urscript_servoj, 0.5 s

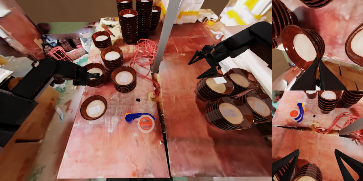R joints -59 48 56 -63 -31 89 15, 556 -284 229, -9 60 -79, 99 14 0, 99. L joints 29 -45 -30 90 8 -64 -51, 560 323 140, 40 0 -92, -92 1 -40, 5. Torso joints 20. Base. Camera 217 28 599, 50 0 -87, 0 -100 0
servoj([-1.0378, 0.8410, 0.9834, -1.0911, -0.5348, 1.5579, 0.2649]) # right
rq_move(2) # right
servoj([0.5046, -0.7881, -0.5158, 1.5636, 0.1331, -1.1235, -0.8945]) # left
rq_move(243) # left
set_torso([0.020])
set_base([0.000, 0.000, 0.0000])

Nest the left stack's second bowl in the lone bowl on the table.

servoj([0.4244, -0.9153, -0.4368, 1.8355, 0.5023, -1.0399, -1.2104]) # left
rq_move(255) # left
set_base([0.000, 0.000, -0.0009])
